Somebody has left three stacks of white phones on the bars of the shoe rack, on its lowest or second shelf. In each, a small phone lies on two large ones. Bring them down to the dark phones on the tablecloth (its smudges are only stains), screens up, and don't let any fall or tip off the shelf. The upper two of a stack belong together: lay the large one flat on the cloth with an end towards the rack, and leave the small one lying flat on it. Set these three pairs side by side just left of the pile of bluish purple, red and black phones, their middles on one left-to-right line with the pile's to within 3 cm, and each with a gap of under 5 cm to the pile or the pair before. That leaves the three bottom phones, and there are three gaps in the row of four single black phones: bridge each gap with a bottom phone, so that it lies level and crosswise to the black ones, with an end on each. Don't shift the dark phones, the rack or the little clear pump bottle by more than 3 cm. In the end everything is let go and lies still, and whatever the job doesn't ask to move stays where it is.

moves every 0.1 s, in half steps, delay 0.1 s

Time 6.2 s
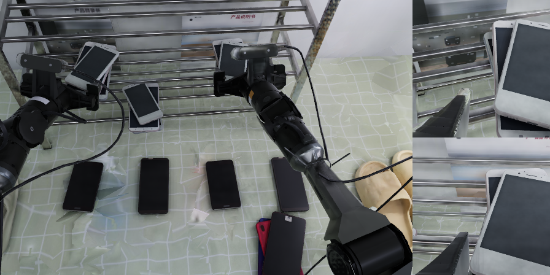C558 R527659394481546587598501520100 L441662381516543589599499483101

R485516527 L517514534
R485514527504496500500 L513510533
R488510525504496500500 L509508531
R490506521504496500500 L508504525
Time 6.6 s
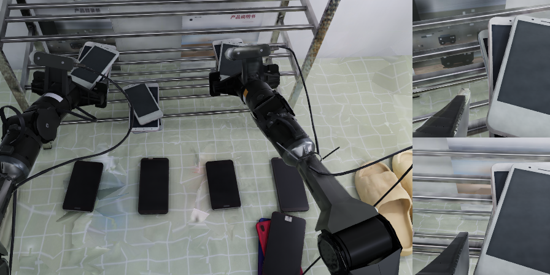C558 R525663398481547586598500522100 L443666386514544589599500484101

R494500518 L506502521
R496500516 L506500519
R496500516 L506498517
R499498514 L507498515
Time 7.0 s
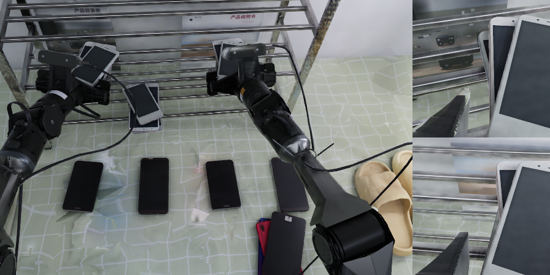C558 R523665400480547586597500523100 L443667389514544589599500484101

R499498514 L505498515
R499496514 L505498515
R499494512 L505496511
R499492508 L503494506
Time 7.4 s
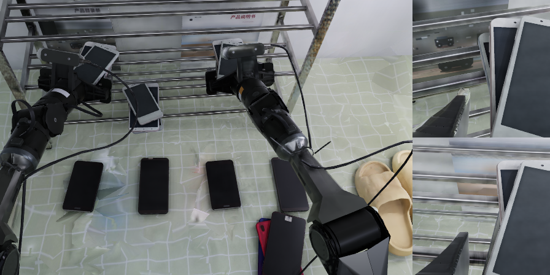C558 R523666402480547586597500523100 L443668391514544589599500484101

R500492504 L504492502
R500490504 L504490502
R500490504 L504490502
R502492504 L504490502
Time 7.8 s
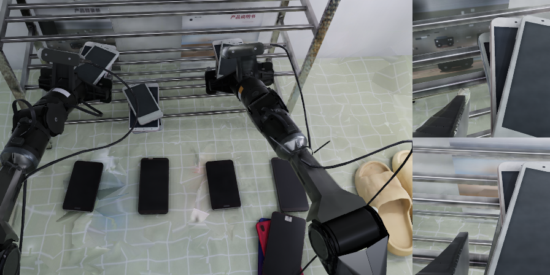C558 R523666402480546586597500523100 L443668391514543589599500484101

R502494502 L504492502
L502494500
hold
hold
